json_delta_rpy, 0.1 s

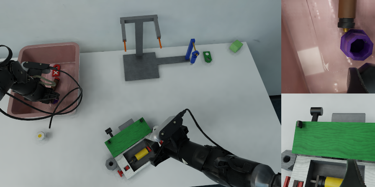R 241 -56 107, 52 54 -66, 61 -78 -16, 40. L 434 294 62, 15 -4 -99, -28 -96 -1, 30. Camera 95 1 703, 45 -5 -89, -12 -99 0

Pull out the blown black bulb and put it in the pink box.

{"left": {"position": {"x": -0.2, "y": -0.4, "z": -3.3}, "rotation": {"roll": 0.2, "pitch": 0.8, "yaw": 0.1}, "grip": 0.00}}
